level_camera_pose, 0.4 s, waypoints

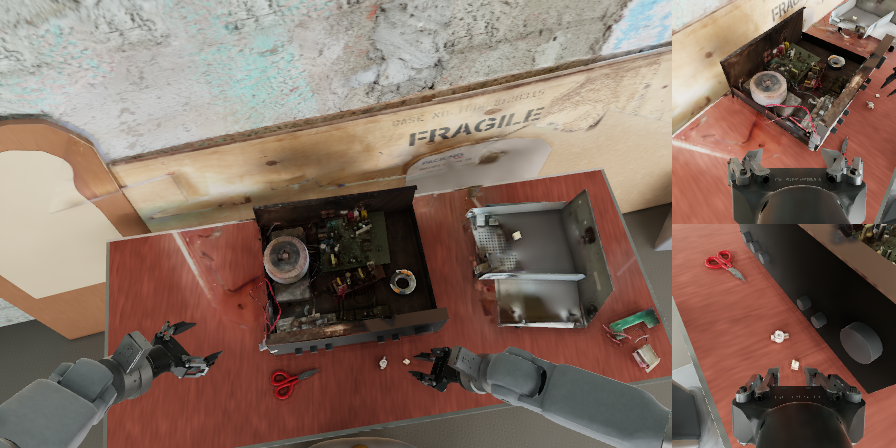R 154 1299 227, -53 82 23, 40 0 92, 33. L -276 1098 245, 44 77 46, 73 0 -69, 80. Camera 1331, -2 91 41, 100 2 0
R539825307447582523540500592033 L431775311544577546573500431080

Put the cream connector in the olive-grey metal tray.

R536830309447582523540500592033 L431775311544577546573500431081
